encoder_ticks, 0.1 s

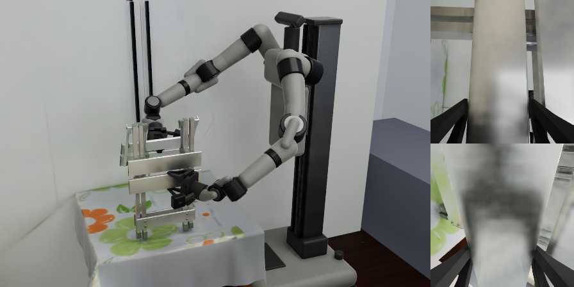R joints -53 4 -47 -41 -72 -55 5, 545 78 273, 14 84 -53, 0 54 84, 55. L joints -21 40 -22 -58 108 53 -48, 539 212 228, 63 -77 9, 0 12 99, 60. Camera 935 1688 919, -33 -88 -34, -94 35 0
1442,2094,1512,1581,1227,1421,2107,55,1804,2501,1795,1393,3275,2654,1503,60

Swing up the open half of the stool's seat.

1442,2094,1512,1581,1227,1421,2107,14,1799,2491,1795,1400,3275,2655,1505,61
